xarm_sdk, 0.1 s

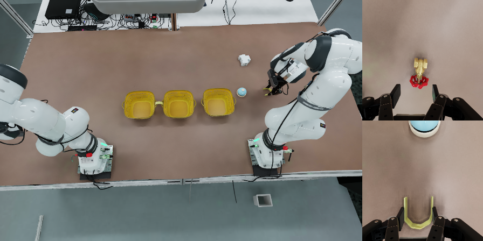R 373 -627 18, -2 22 -97, 100 8 -1, 50. L 155 777 102, 21 -35 -91, 86 51 0, 60. Camera -303 -4 1197, 37 -1 -93, -3 -100 -1
right.set_servo_cartesian([372.7, -626.7, 17.9, -179.7, -13.0, 94.5])
right.set_gripper_position(481)
left.set_servo_cartesian([155.0, 776.6, 101.6, 179.9, 23.9, 120.9])
left.set_gripper_position(582)

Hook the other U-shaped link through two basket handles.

right.set_servo_cartesian([373.2, -606.6, 47.3, -178.3, -13.0, 93.4])
right.set_gripper_position(93)
left.set_servo_cartesian([154.9, 776.6, 101.6, 179.9, 24.0, 120.9])
left.set_gripper_position(578)
